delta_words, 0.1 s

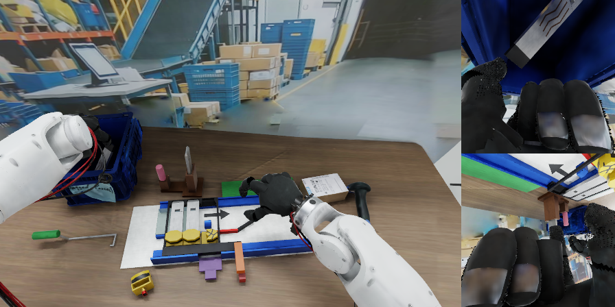R 38 539 354, -74 67 3, 18 24 -95, 35, tips -19 -118 192, -14 -170 192, -19 -128 102, 4 -122 105, 16 -120 95. L -402 521 574, 30 88 37, -79 1 61, 41, tips -25 108 195, -25 165 199, -21 118 118, -1 113 120, 10 115 110. Camera 684, 0 71 70, 100 1 0

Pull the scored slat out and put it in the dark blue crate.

R open 2t500500500i501501500 L left 5 down 1 near 5 tipaway 0 open 5r500500500
